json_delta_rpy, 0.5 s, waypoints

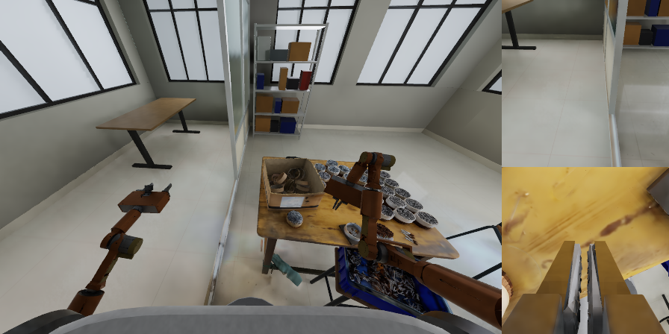R 528 -421 124, -11 8 -99, -63 -78 0, 2. L 590 446 205, 99 -2 -16, -2 -100 -1, 84. Base. Camera 116 0 719, 77 0 -64, 0 -100 0

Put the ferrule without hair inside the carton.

{"right": {"position": {"x": 123.2, "y": -19.7, "z": -3.2}, "rotation": {"roll": 3.3, "pitch": 4.1, "yaw": -32.7}, "grip": 0.01}, "left": {"position": {"x": 0.1, "y": -0.1, "z": 0.0}}, "base": {"forward": 0.0, "left": 0.0, "turn_left": -0.2}}
